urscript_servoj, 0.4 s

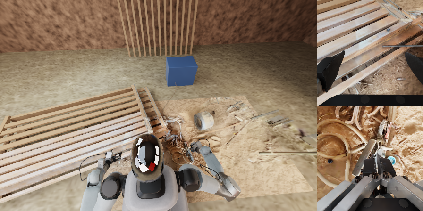R joints -79 35 24 85 31 -28 -25, 370 -437 160, 43 21 -88, 41 -91 -1, 4. L joints 122 -65 -70 -136 -34 26 24, 302 327 436, 78 -23 -58, -28 -96 0, 92. Camera -100 -35 1562, 63 -4 -77, -7 -100 -1
servoj([-1.3748, 0.6134, 0.4108, 1.4871, 0.5366, -0.4873, -0.4342]) # right
rq_move(244) # right
servoj([2.1214, -1.1305, -1.2247, -2.3722, -0.5928, 0.4540, 0.4264]) # left
rq_move(0) # left

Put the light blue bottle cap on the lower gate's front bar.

servoj([-1.1141, 0.5533, 0.1792, 1.2772, 0.3350, -0.3517, -0.7005]) # right
rq_move(135) # right
